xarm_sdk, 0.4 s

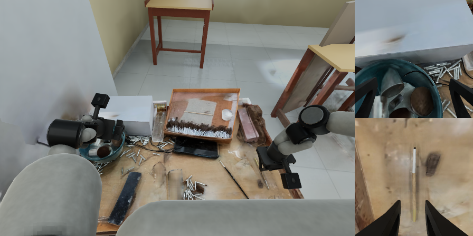R 357 -261 41, -1 -1 -100, -8 100 -1, 29. L 485 294 120, 68 -15 -72, -21 -98 0, 88. Base. Camera 63 62 612, 69 -2 -73, -1 -100 1
right.set_servo_cartesian([356.9, -260.9, 41.1, -179.5, -0.4, -175.5])
right.set_gripper_position(270)
left.set_servo_cartesian([484.8, 294.4, 120.4, 179.6, -44.2, -11.7])
left.set_gripper_position(835)
base.move(0.0, 0.0, 0.0)

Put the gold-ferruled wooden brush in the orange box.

right.set_servo_cartesian([354.2, -261.5, 13.5, -179.6, -0.8, -175.3])
right.set_gripper_position(289)
left.set_servo_cartesian([484.6, 294.3, 120.2, 179.5, -44.1, -11.7])
left.set_gripper_position(850)
